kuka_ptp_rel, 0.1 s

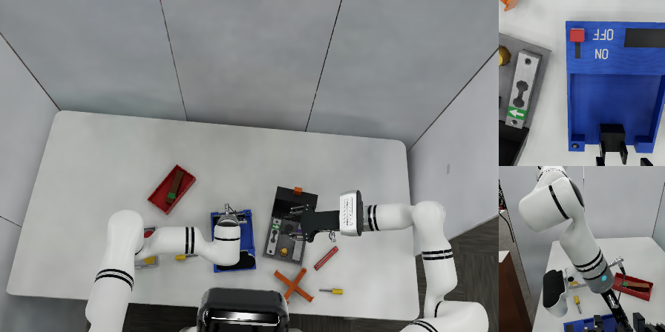R joints 27 79 -90 -80 -67 -87 107, 318 -104 286, 2 86 -50, 100 -2 0, 40. L joints -69 -107 145 81 141 81 -97, 382 52 91, 41 5 -91, -13 99 0, 46. Camera 53 -22 1323, 37 2 -93, 6 -100 0

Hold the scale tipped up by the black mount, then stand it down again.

R: GRIP(40.0)
L: PTP_REL {A1 -0.02, A2 -0.36, A3 0.10, A4 0.16, A5 0.57, A6 0.38, A7 -1.00}
L: GRIP(46.1)
